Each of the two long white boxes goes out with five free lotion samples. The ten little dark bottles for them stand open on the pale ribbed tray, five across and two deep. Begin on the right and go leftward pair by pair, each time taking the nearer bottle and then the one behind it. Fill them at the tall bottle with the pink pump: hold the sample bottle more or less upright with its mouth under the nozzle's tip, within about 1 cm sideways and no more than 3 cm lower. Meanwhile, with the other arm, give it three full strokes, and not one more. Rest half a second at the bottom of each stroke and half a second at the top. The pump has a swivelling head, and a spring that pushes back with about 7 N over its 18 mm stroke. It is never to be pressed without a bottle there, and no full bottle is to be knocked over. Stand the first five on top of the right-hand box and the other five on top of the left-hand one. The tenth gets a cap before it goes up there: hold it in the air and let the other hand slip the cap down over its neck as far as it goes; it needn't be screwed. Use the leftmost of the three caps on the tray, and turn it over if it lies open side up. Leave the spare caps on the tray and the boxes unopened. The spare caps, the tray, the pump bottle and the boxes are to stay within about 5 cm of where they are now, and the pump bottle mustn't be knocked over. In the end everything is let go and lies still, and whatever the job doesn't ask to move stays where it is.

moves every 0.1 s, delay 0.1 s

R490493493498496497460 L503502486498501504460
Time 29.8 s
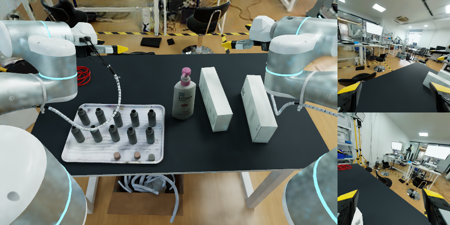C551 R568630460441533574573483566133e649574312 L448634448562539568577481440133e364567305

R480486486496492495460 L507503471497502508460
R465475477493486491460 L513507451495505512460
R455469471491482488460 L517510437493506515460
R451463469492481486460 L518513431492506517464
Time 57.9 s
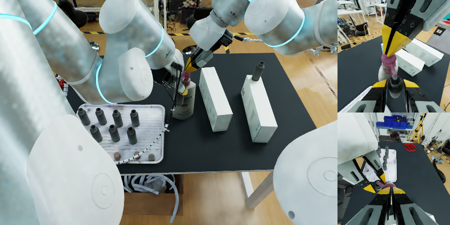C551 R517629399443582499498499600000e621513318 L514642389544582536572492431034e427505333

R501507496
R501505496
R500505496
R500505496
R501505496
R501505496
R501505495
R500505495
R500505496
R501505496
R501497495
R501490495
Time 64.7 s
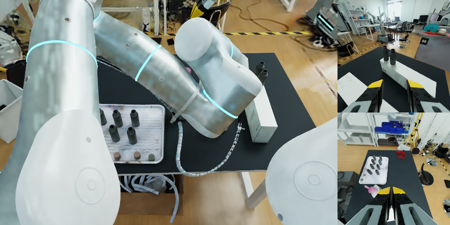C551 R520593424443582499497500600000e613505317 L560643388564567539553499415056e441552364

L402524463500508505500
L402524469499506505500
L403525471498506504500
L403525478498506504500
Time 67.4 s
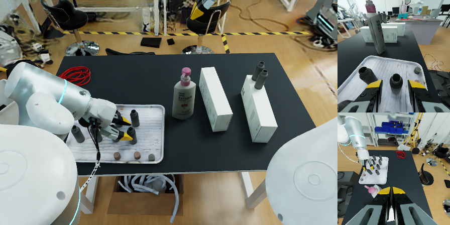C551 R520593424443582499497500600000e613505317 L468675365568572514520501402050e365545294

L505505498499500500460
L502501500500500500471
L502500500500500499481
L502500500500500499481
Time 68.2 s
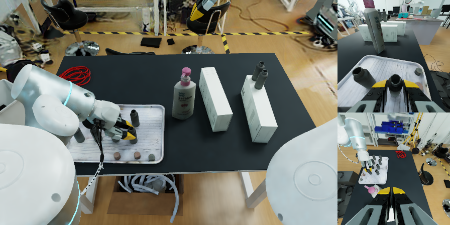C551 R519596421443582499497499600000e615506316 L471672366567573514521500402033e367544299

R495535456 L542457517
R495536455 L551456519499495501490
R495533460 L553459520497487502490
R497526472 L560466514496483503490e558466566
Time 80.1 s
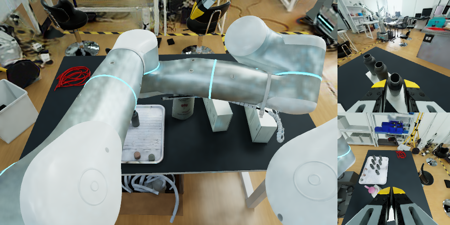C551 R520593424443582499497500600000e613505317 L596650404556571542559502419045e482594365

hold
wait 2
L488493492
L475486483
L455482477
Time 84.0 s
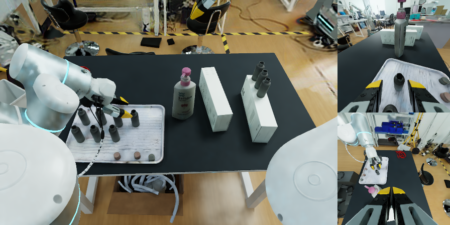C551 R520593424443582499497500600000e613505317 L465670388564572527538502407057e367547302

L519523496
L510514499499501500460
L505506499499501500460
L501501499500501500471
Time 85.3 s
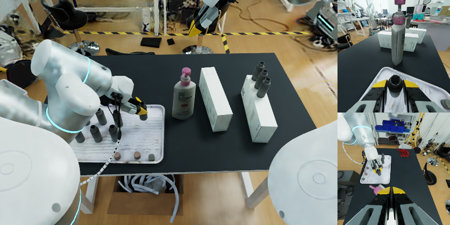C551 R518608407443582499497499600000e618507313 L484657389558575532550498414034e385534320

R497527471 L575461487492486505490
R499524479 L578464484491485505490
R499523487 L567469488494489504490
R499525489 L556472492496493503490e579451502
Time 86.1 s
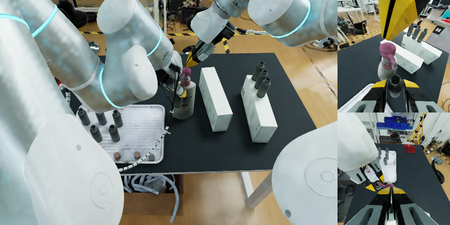C551 R517624399443582498497500600000e621511314 L513642389544583535571492430034e426505333

hold
hold
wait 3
R500509498
R500517497
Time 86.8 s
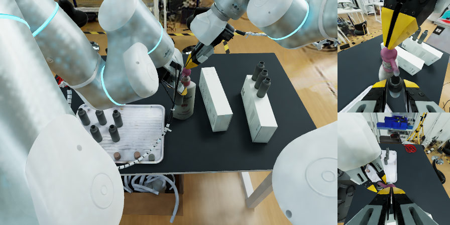C551 R517625399443582499497499600000e621512316 L513642389544583535571492430034e427505333

R500517495
R500514495
R500510496
R500508496
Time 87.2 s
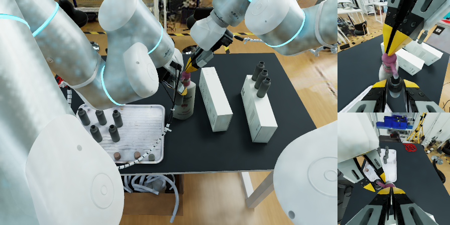C551 R517630399443582500498499600000e622513318 L513642389544583535571492430034e427505333

R500506496
R500505496
R500504495
R500504495
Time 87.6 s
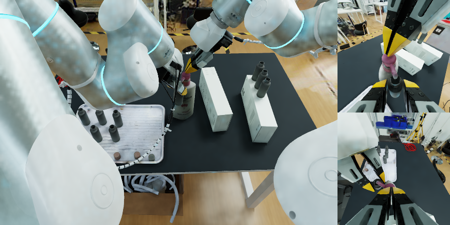C551 R517630399443582499498499600000e622513317 L513642389544583535571492430034e427505333

R500504495
R500504495
R500497495
R500489495
R500484499
R500483503
R500491502
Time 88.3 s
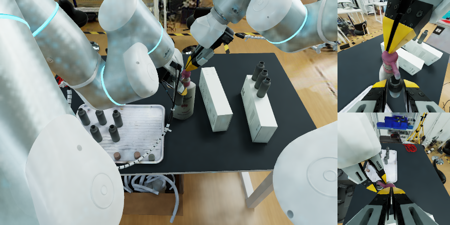C551 R517625399443582499497500600000e622512316 L513642389544583535571492430034e427505333

R500497501
hold
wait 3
R500508498
R500517497
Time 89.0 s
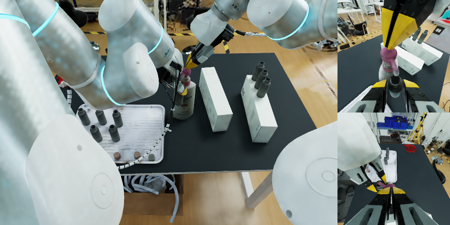C551 R517626400443582500498499600000e621512316 L513642389544583535571492430034e427505333

R500518495
R500515494
R500510496
R500510496
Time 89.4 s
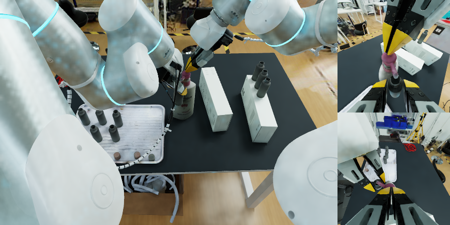C551 R517629399443582499498499600000e622513317 L513642389544583535571492430034e427505333

R500507496
R500505496
R500505496
R500505496
R500505496
R500505496
R500497496
R500490496
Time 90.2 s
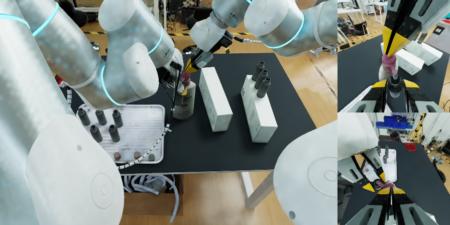C551 R517630399443582499498500600000e621513317 L513642389544583535571492430034e427505333

R500485499
R500484502
R500491501
R500497501
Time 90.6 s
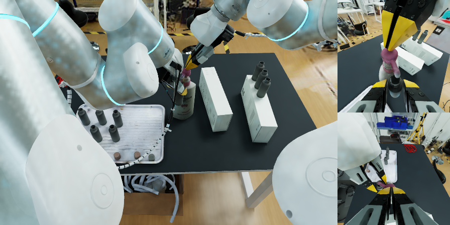C551 R517624399443582499497500600000e621511315 L513642389544583535571492430034e427505333

hold
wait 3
R500509498
R500518497
R500519495
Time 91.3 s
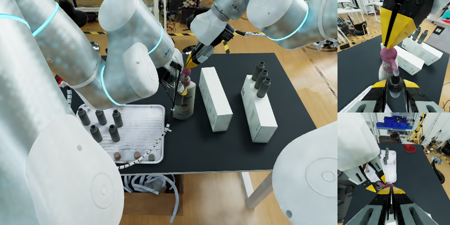C551 R517626400443582500498499600000e621512316 L513642389544583535571492430034e427505333

R500515494
R500510496
R500509496
R500507496
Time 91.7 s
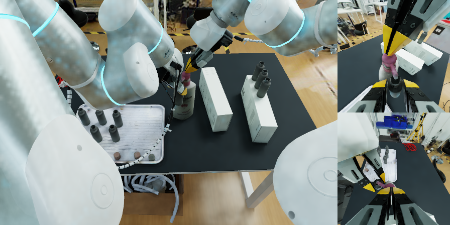C551 R517630399443582499498499600000e621513318 L513642389544583535571492430034e427505333

R500505496
R500505496
R500505496
R500505496
R500505496
R500505496
R500504496
R500505496
R500505496
R500497496
R500490496
R500485499
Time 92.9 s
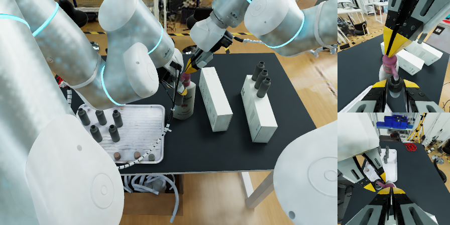C551 R517628398443582499497500600000e621513317 L513642389544583535571492430034e427505333

R500484502
R500491501
R500497501
hold
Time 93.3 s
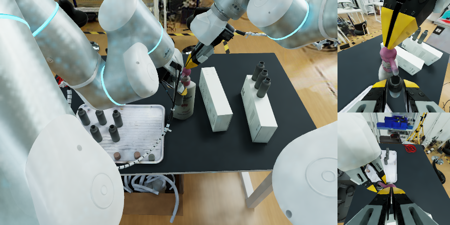C551 R517624399443582499497500600000e621511315 L513642389544583535571492430034e426505333

hold
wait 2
R501484503 L504499486506499497490
R501468507 L508497471511498494490
R504452530 L522508464507499494490
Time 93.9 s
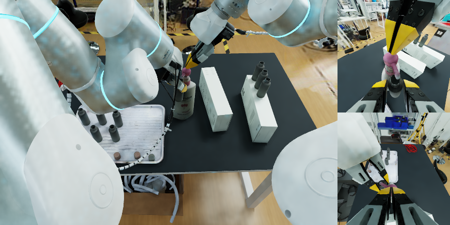C551 R517617400443582497497501600000e620509314 L515638387547575547573498432034e429511339

R506447545 L532513476505499494490e530537543
R507447554 L539511488507500494490
R506450553 L540510490508500494490
R504463541 L556510494506502496490e544556544
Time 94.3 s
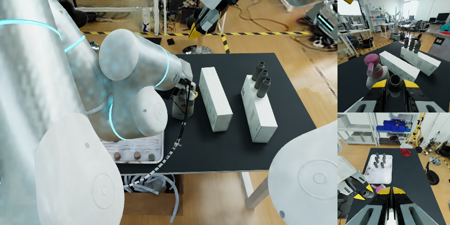C551 R519600416443582497497501600000e616506314 L525638384550565557575501434034e437524351

R503473532 L572510496504504497490e543563541
R501488515 L589504495499507496490
R500497506 L589502497496509498490
L590494502496508497490e530561522
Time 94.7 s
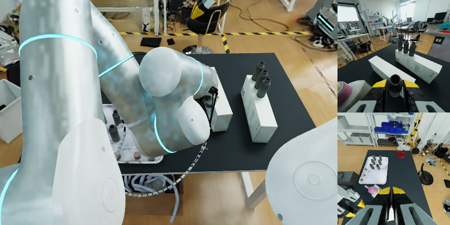C551 R520593424443582499497500600000e613505317 L552643387551567555569506428033e454547364

L590493504496507497490e535575521
L577494500495505495490
L562495499495503495490
L546500502496502498490e529563503
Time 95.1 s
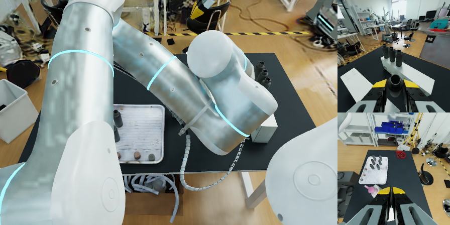C551 R520593424443582499497500600000e613505317 L573643389554569549563505423033e464566369

L546502502496501497490e532565498
L548511501495502499490
L547525501494503502490
L537520500494501499490
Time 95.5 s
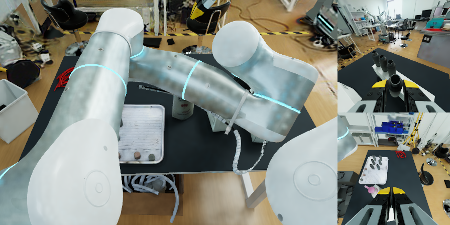C551 R520593424443582499497500600000e613505318 L589644392556570545559505419033e475585368

L524514498495499498490
L511513499
L507511499
L503508499e502496500
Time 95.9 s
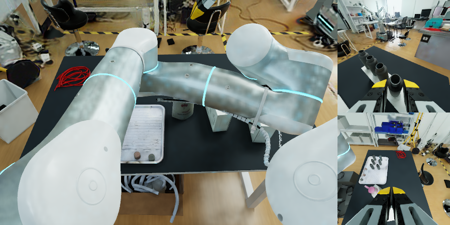C551 R520593424443582499497500600000e613505318 L596648392557571542559500419033e482592365

L500505499e500494500
L497502502
L498501502
hold
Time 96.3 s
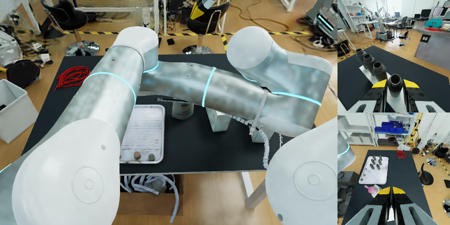C551 R520593424443582499497500600000e613505318 L596649392557571542559500419033e482592365

hold
hold
L499501501501500501514
L500501500501500501514
L501501499500500500511
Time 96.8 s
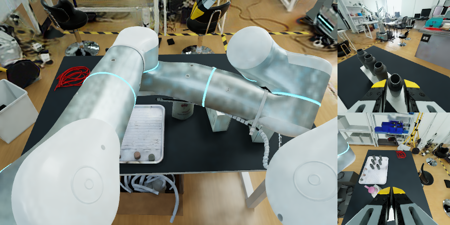C551 R520593424443582499497500600000e613505318 L595649392556571542559501420045e482592365

L502499499
hold
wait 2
L487493492
L474487483
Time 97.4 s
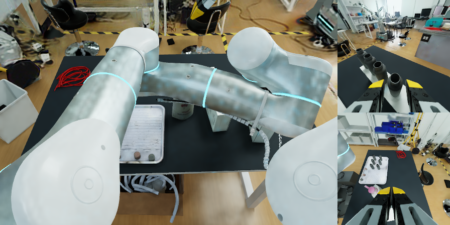C551 R520593424443582499497500600000e613505318 L593648390557571542560499420046e477587367

L451486481
L436488482
L422494490504502503500
L416499496505502503500e433426494
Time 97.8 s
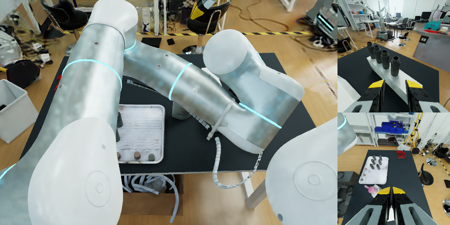C551 R520593424443582499497500600000e613505318 L578645381560569540560495420046e462571368

L409507500504501505511e433441487
L406516495501499504511e432450482
L399523494500499506506
L400522495500498506500
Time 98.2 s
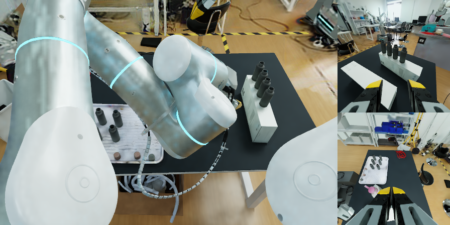C551 R520593424443582499497500600000e613505318 L547645378562567541557498418057e435549362

L404519498500498505500
L406520496499500504500
L406520497499502504500
L404519499499504505500
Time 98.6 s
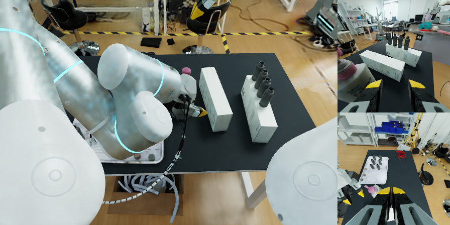C551 R520593424443582499497500600000e613505318 L522649373564568537551499414057e409543348

L405517501499504504500
L406511503500503502500
L406509503500502502500
L406507504500502502500
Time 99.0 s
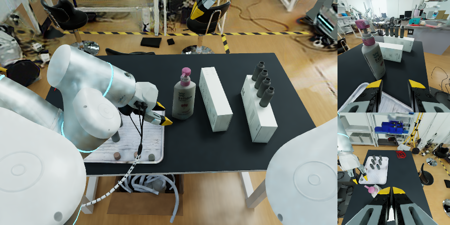C551 R520593424443582499497500600000e613505318 L490656368567571523534499406057e376540311

L408506504501502501500
L409505505501502501500e474497391
L412506504501503501500e486498407
L410507508502503502500
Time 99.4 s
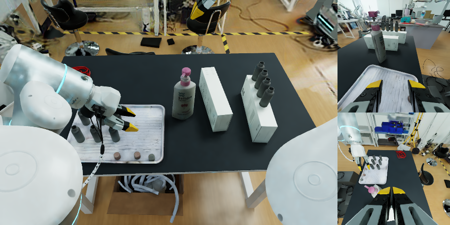C551 R520593424443582499497500600000e613505318 L462659365569571514521499402057e366537279

L428505506501501502500
L446503506501500502500
L471502503
L486500504
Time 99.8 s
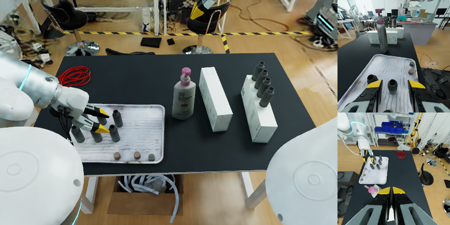C551 R520593424443582499497500600000e613505318 L445660366569572513519500402057e366536266

L496500501
L498500500
L498500500
hold
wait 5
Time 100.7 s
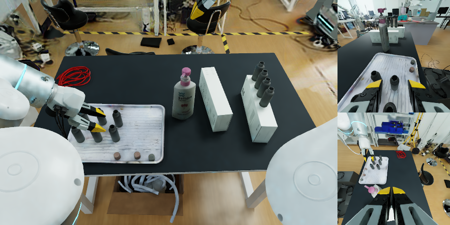C551 R520593424443582499497500600000e613505318 L443661367567572516522501403057e365539266

L505513501500493500500
L510525503500486500500
L522532495499489498500
L525531493498494498500
L521526495498497499500
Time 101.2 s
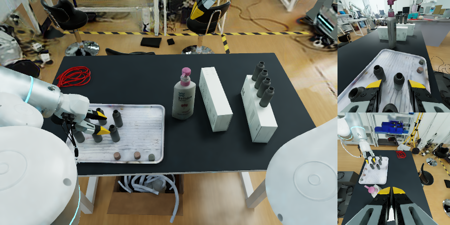C551 R520593424443582499497500600000e613505318 L447670369564572527537501407057e362545270

L518522497
L511514499499501500460
L506506499499501500460
L502501500500501500471
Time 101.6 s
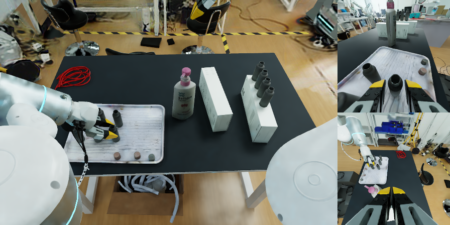C551 R520593424443582499497500600000e613505318 L451675368564572526537500407033e361551276

L502501500500500500481
L502500500500500500481
L502500499500500499482
R499508490 L513489501
